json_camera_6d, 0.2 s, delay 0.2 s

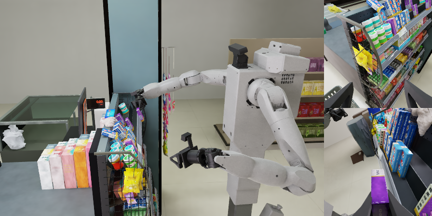R -165 12 2004, 3 54 -84, -93 33 18, 17. L 67 217 1291, -66 9 74, 71 -25 66, 65. Base. Camera 846, 0 -94 -34
{"right": {"position": [-0.165, 0.012, 2.004], "rotation": [-0.374, -0.773, -0.512, -0.927, 0.330, 0.179], "gripper": 0.017}, "left": {"position": [0.067, 0.217, 1.291], "rotation": [-0.243, -0.965, -0.103, 0.707, -0.249, 0.662], "gripper": 0.065}, "base": [0.000, 0.000, 0.000]}

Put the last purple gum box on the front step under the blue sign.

{"right": {"position": [-0.165, 0.012, 2.004], "rotation": [-0.374, -0.773, -0.512, -0.927, 0.330, 0.179], "gripper": 0.002}, "left": {"position": [0.067, 0.217, 1.291], "rotation": [-0.243, -0.964, -0.103, 0.706, -0.249, 0.663], "gripper": 0.066}, "base": [0.019, -0.004, 0.000]}
